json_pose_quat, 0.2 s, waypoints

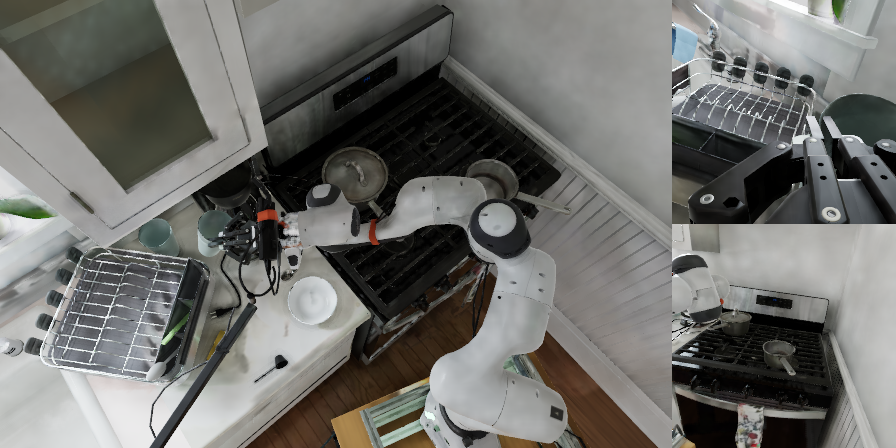R 540 432 259, 30 93 -20, 95 -26 19, 8. Camera 50 316 1198, 41 -16 -90, -37 -93 0
{"arm": {"position": [0.540, 0.432, 0.259], "rotation": [0.324, -0.578, -0.514, -0.545], "gripper": 0.008}}

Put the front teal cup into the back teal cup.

{"arm": {"position": [0.568, 0.474, 0.252], "rotation": [0.304, -0.580, -0.501, -0.566], "gripper": 0.000}}
